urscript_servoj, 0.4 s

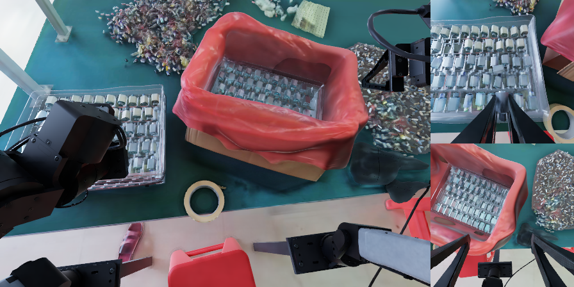R joints -13 77 98 -83 -5 -11, 276 -354 302, 47 -1 -88, -1 -100 0, 98. L joints -40 63 49 -47 -23 -33, 247 189 150, 60 1 -80, -1 -100 -2, 19. Camera 50 16 550, 44 -11 -89, -11 -99 6
servoj([-0.2228, 1.3407, 1.7065, -1.4551, -0.0945, -0.1847]) # right
rq_move(0) # right
servoj([-0.6950, 1.1048, 0.8631, -0.8158, -0.4011, -0.5722]) # left
rq_move(205) # left

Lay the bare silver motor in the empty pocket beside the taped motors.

servoj([-0.4384, 1.1913, 0.9699, -0.7741, -0.2400, -0.3442]) # left
rq_move(236) # left
